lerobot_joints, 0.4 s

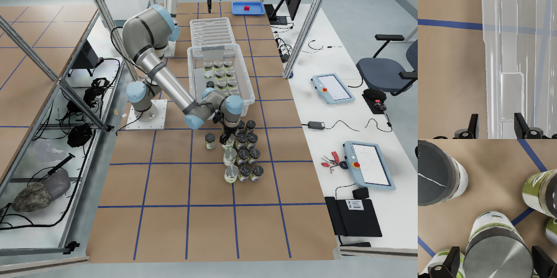R joints 52 -70 104 -125 -90 -177, 530 -617 92, 0 0 -100, 65 76 0, 80. L joints -33 -113 -100 -58 90 51, 432 801 97, 0 -1 -100, 9 -100 1, 44. Camera 427 -1133 997, -1 50 -87, 100 -1 -2
{"right_j1.pos": 52.1, "right_j2.pos": -69.9, "right_j3.pos": 104.5, "right_j4.pos": -124.7, "right_j5.pos": -90.0, "right_j6.pos": -177.3, "right_grip.pos": 91, "left_j1.pos": -32.8, "left_j2.pos": -113.0, "left_j3.pos": -99.7, "left_j4.pos": -57.5, "left_j5.pos": 89.6, "left_j6.pos": 51.3, "left_grip.pos": 50}

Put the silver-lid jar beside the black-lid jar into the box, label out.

{"right_j1.pos": 52.1, "right_j2.pos": -69.7, "right_j3.pos": 104.6, "right_j4.pos": -125.2, "right_j5.pos": -90.0, "right_j6.pos": -177.3, "right_grip.pos": 44, "left_j1.pos": -32.8, "left_j2.pos": -113.0, "left_j3.pos": -99.7, "left_j4.pos": -57.5, "left_j5.pos": 89.6, "left_j6.pos": 51.3, "left_grip.pos": 50}
